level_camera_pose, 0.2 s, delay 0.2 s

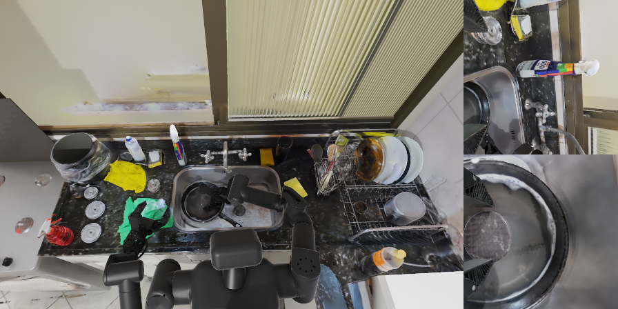R -142 1321 549, -50 85 16, 24 -4 97, 68. L -339 1092 451, 24 30 92, 97 -1 -25, 108. Camera 1408, 0 84 55, 100 0 0
R464830387450585516524496597068 L415773363524530592597499475108

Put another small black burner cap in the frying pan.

R457835387446583516526498597048
